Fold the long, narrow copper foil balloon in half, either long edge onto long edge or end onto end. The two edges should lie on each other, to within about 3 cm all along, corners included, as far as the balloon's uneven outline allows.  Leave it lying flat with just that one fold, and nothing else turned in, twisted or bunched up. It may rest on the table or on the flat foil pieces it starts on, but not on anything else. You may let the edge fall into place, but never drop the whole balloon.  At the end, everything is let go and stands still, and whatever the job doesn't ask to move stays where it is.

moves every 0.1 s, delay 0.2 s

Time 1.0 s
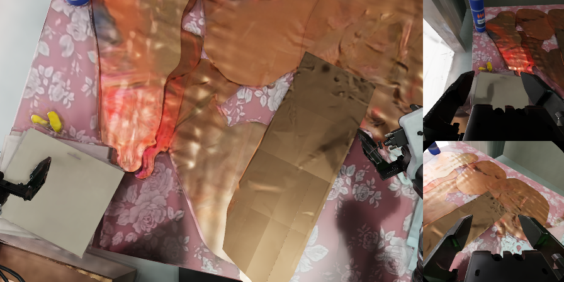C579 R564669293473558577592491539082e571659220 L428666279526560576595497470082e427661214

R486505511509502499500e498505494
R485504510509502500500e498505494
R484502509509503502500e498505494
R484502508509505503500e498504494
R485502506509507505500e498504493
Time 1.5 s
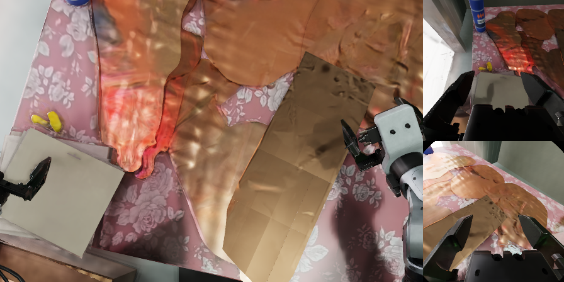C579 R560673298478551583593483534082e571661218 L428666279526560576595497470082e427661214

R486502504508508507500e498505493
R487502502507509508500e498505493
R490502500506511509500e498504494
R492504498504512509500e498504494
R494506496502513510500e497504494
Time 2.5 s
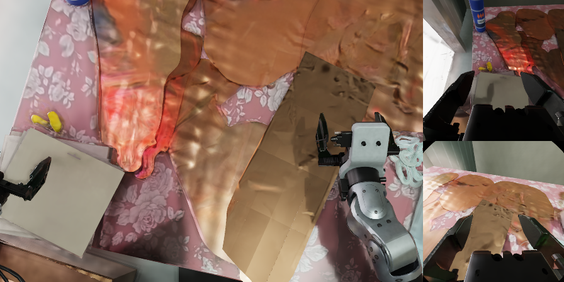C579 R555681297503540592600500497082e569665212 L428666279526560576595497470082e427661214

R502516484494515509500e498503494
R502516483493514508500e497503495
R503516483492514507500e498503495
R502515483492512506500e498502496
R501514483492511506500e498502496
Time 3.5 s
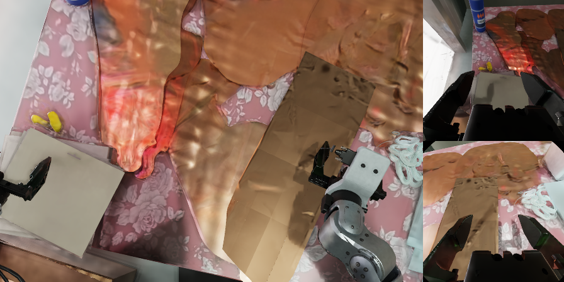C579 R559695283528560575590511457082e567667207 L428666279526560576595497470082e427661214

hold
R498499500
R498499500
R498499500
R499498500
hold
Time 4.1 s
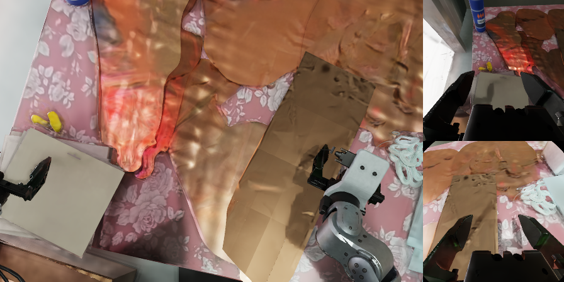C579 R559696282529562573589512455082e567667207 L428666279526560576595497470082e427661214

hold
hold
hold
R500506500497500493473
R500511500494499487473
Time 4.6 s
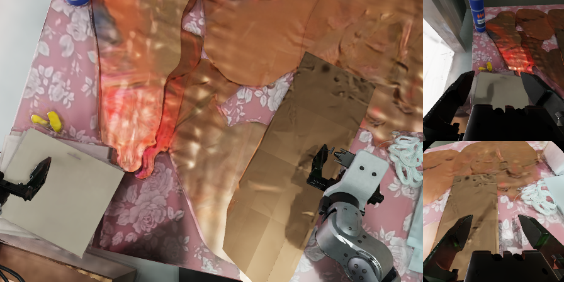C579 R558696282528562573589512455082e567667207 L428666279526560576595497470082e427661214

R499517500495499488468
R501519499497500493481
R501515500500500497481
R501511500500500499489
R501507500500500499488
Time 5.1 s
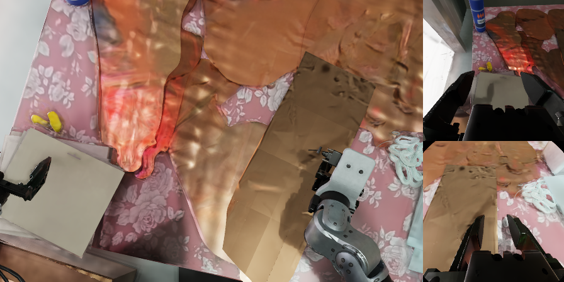C579 R558701281535562570589501455037e565668209 L428666279526560576595497470082e427661214

R500504500500500499493
hold
hold
hold
hold
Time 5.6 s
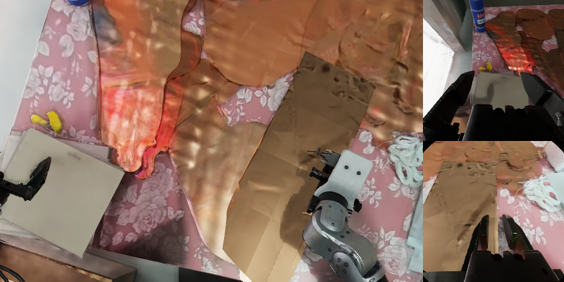C579 R558703281535562570589500455023e564669209 L428666279526560576595497470082e427661214

R500501500500499500477
R500500500500499500477
R501500500500500500491
R501499501500500500492
R501500500500500500492
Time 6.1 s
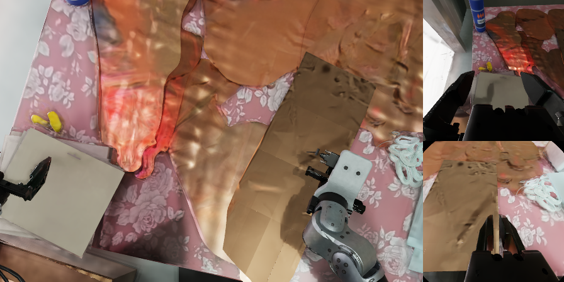C579 R558703281535562570590500455009e564669209 L428666279526560576595497470082e427661214

R501500500500500500492
R499491501501500503492
R498482502503500506492
R491471504505500510492
R486467505505500512492
R489476504503500509492
R494487502502499505492
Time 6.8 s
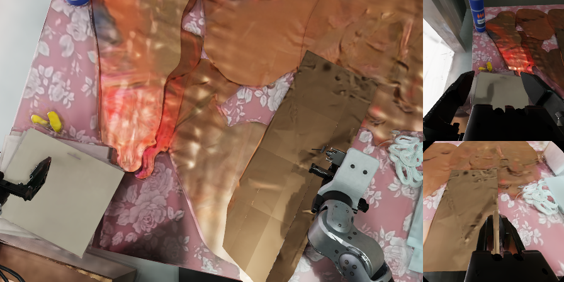C579 R557697282531561573589508455009e566668209 L428666279526560576595497470082e427661214

R498496501
R498498501
hold
R499499500
hold
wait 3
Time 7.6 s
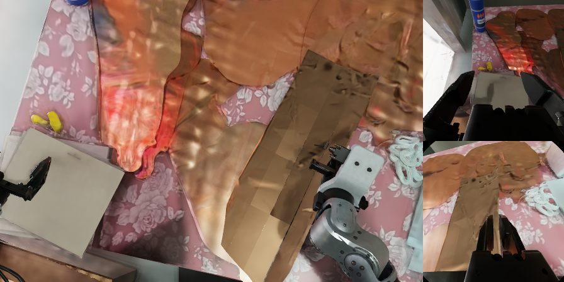C579 R555692283528561574589514456009e566668210 L428666279526560576595497470082e427661214

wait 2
R489489505501500504492
R479479509503500507492
R469478513503500507492
R466484514502500505492
R473492510
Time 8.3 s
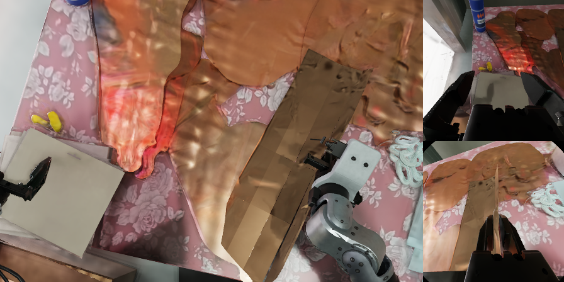C579 R550688286524560576588520456009e564668213 L428666279526560576595497470082e427661214

R474502510
R471507512498500497492
R475506511499500496492
R479513510497501493492
R479517510497501492492
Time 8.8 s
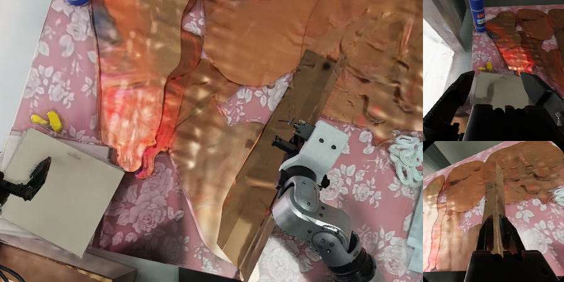C579 R537685292521560577587525457009e555671223 L428666279526560576595497470082e427661214

R481515509498500492492
R487515507498500491492
R489514506498499492492
R490514505498499493492
R492511504499499494492e485502501
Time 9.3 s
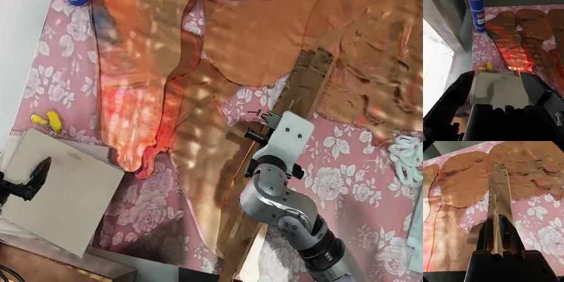C579 R529692296527562573588515455009e547672228 L428666279526560576595497470082e427661214

R494509504499499494492e486502500
R496506504500499494492
R500507503500500494492
R496505503500499495492
R494505503500499496492
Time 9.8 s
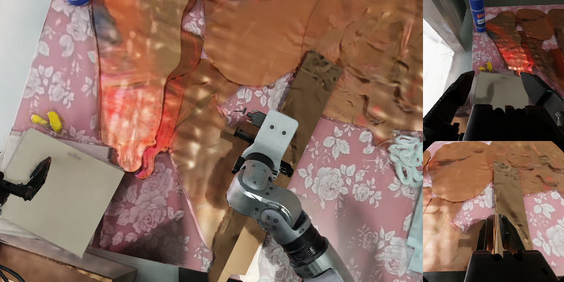C579 R527697296531563571589507455009e543673229 L428666279526560576595497470082e427661214

R494503503500498496492
R495500503501498497492
R495498503502498498492
R495497502
R495496502
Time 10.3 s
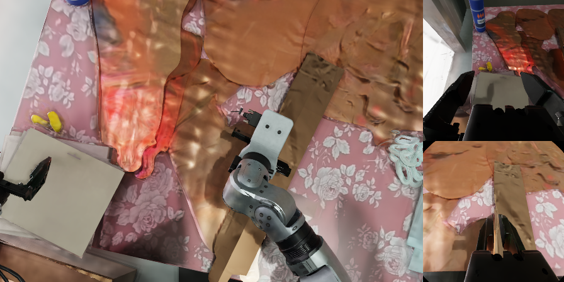C579 R527700297534563570589503454009e541673229 L428666279526560576595497470082e427661214

R496497501
R496497501
R496497502
R497497502
R499498501
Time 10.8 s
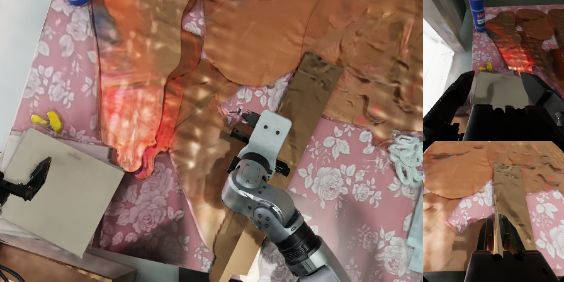C579 R527700297534562571589503455009e541673229 L428666279526560576595497470082e427661214

hold
hold
hold
R500500500500500500516
R500500500500500500516
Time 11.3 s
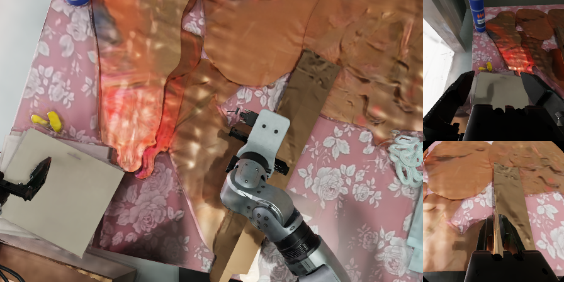C579 R526699297533562571590503456009e541672230 L428666279526560576595497470082e427661214

R500500500500500500512
hold
hold
hold
hold
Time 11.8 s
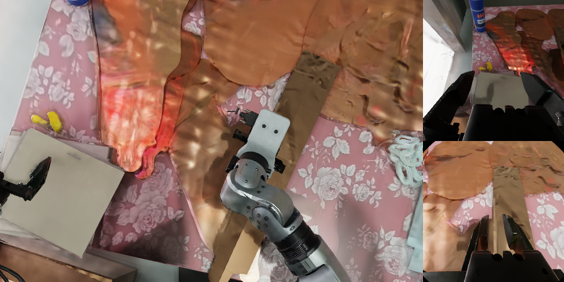C579 R526699297533562571590503456023e541672230 L428666279526560576595497470082e427661214

R500488500501496504517
R501476499503492508517
R503468497503487513509
R506467494503485514500
R510467492503483516500
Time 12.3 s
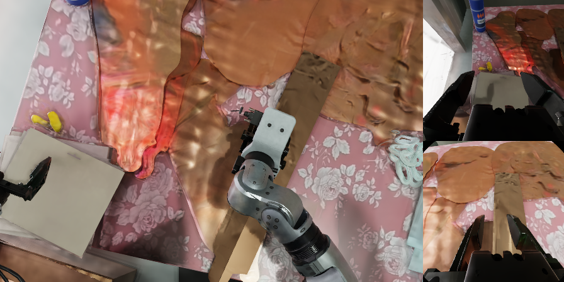C579 R527694298527561575592508461039e545672229 L428666279526560576595497470082e427661214

R513467490502482517500
R509478492501488512500
R501488496500494507500
R498497498500498504500
hold
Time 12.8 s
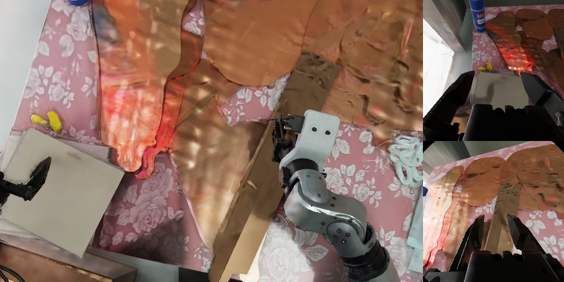C579 R532682295500560580595525481040e559668226 L428666279526560576595497470082e427661214

R502499500
R503500500
R502501500
R502501500
hold
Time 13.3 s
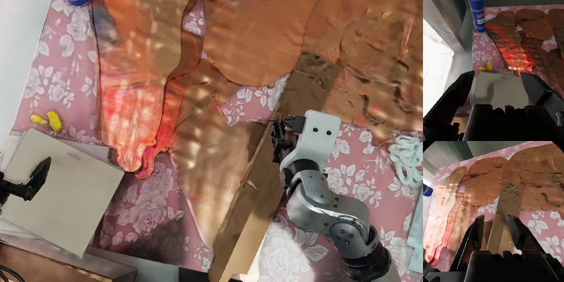C579 R531681295497559580595527483040e559668225 L428666279526560576595497470082e427661214

hold
hold
hold
hold
hold
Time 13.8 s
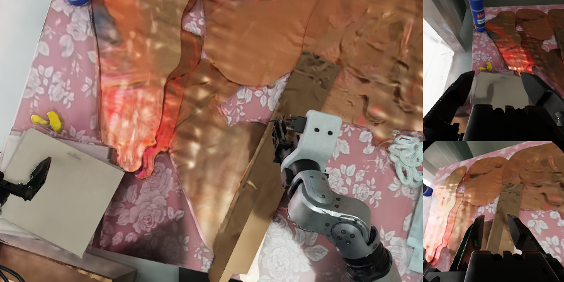C579 R531681295497559580594528483040e559668225 L428666279526560576595497470082e427661214

hold
hold
hold
hold
hold
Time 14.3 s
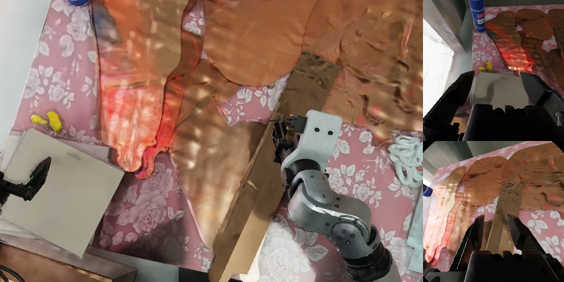C579 R532682295497560580594528483040e559668225 L428666279526560576595497470082e427661214

hold
hold
hold
hold
hold
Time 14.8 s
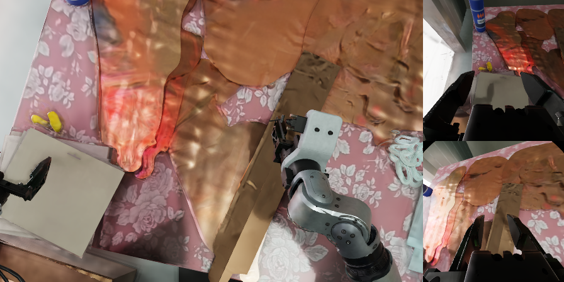C579 R532682295497560580594528483040e559668225 L428666279526560576595497470082e427661214

done
